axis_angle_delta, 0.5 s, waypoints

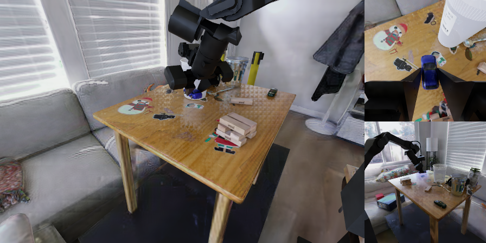R 548 99 78, 45 -25 -86, -51 -86 -1, 30. Camera 306 515 264, 48 -71 -52, -83 -56 0

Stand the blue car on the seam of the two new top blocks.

position: -10.4 3.5 1.5; rotation: 0.00 0.02 1.00 8.4; gripper: 2.3
